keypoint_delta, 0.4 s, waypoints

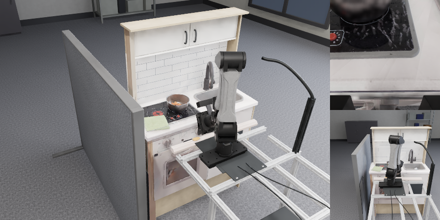R 186 858 1166, -41 63 66, 87 4 49, 30. Camera 801, 0 53 85, 100 -1 0

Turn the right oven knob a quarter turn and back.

R500500499525503513481500488
